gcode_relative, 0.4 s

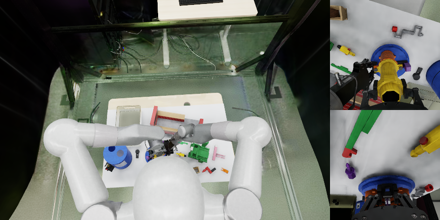R 329 14 40, -17 47 -87, -94 -34 0, 20. L 287 50 168, -2 -1 -100, -31 95 0, 44. Camera 30 4 1229, 43 -1 -90, -6 -100 -2

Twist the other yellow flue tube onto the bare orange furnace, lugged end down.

T1 G91 G1 X0.0 Y0.0 Z0.0 A0.0 B0.0 C0.0 S0.0
T2 G91 G1 X0.0 Y0.0 Z0.0 A0.0 B-0.2 C-0.7 S59.2
